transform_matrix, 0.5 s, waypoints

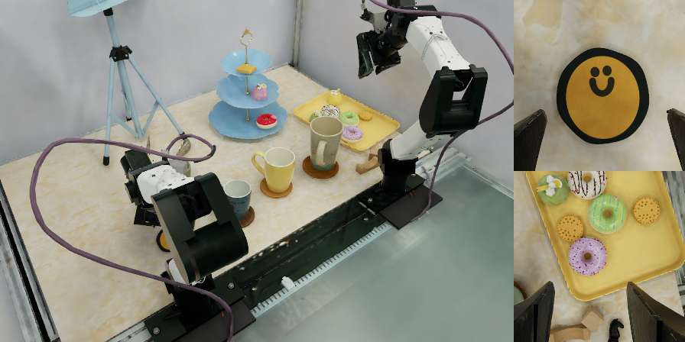R 228 -406 244, 68 -18 -71, -25 -97 0, 52. L 206 250 50, 39 -40 -83, -70 -71 1, 89. Camera -439 467 797, 61 -44 -66, -59 -81 0
right matrix: 0.683 -0.255 0.684 0.228 -0.178 -0.967 -0.182 -0.406 0.708 0.002 -0.706 0.244; gripper: 0.052
left matrix: 0.594 -0.703 0.392 0.206 -0.580 -0.711 -0.398 0.250 0.558 0.009 -0.830 0.050; gripper: 0.089

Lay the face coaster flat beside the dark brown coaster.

right matrix: 0.683 -0.254 0.685 0.228 -0.177 -0.967 -0.182 -0.406 0.708 0.003 -0.706 0.244
left matrix: 0.588 -0.707 0.393 0.204 -0.590 -0.707 -0.389 0.252 0.553 -0.003 -0.833 0.057
